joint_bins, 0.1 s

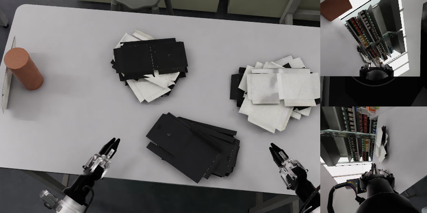R joints -113 23 48 106 142 -20 -18, 448 -323 119, 80 57 -21, -17 -12 -98, 25. L joints 93 -54 -9 -116 -79 -16 10, 412 110 102, 90 -44 2, -24 -46 86, 39. Camera 141 -54 1117, 36 5 -93, 14 -99 0

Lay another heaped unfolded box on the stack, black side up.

128 128 128 128 128 128 128 71 131 128 124 129 133 125 128 118
